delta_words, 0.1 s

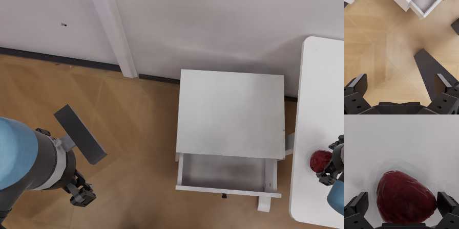R 448 952 83, 0 100 0, -49 0 -87, 85. L -183 608 38, 0 100 0, 63 0 -78, 85. Camera 989, 0 97 23, 100 0 0

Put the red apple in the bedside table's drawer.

R left 1 down 3 near 1 tipaway 0 close 40 L right 0
